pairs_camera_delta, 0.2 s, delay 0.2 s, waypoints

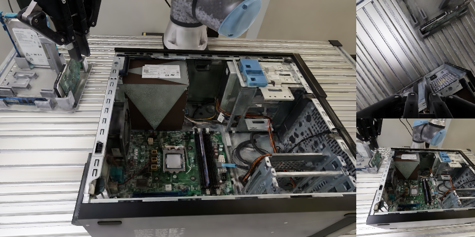R -166 -114 387, -7 64 76, 50 -64 58, 14. Camera 462, 7 -65 -76

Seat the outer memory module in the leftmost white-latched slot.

position x=-107 y=+4 z=+57 rotation rx=+1.6 ry=-16.4 rz=-19.1 grip=-1
